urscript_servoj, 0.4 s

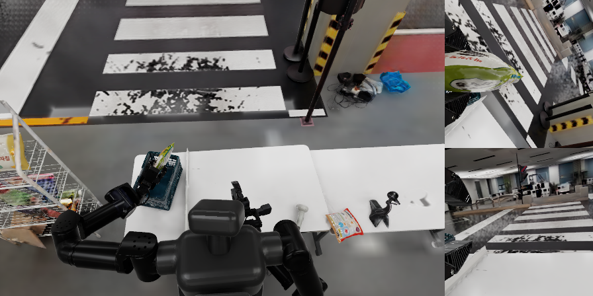R joints 24 -21 32 -126 -100 -26 -12, 405 -95 282, 94 21 -28, -30 8 -95, 46. L joints -70 79 -101 -114 55 4 24, 545 290 322, 88 -23 -41, -41 -81 -41, 49. Camera -190 -1 1524, 56 -4 -83, -8 -100 -1
servoj([0.4227, -0.3630, 0.5511, -2.2028, -1.7436, -0.4486, -0.2071]) # right
rq_move(130) # right
servoj([-1.2285, 1.3774, -1.7607, -1.9950, 0.9638, 0.0672, 0.4237]) # left
rq_move(122) # left

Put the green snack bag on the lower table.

servoj([-1.1645, 1.2747, -1.7354, -2.0356, 1.2380, -0.0798, 0.5700]) # left
rq_move(133) # left
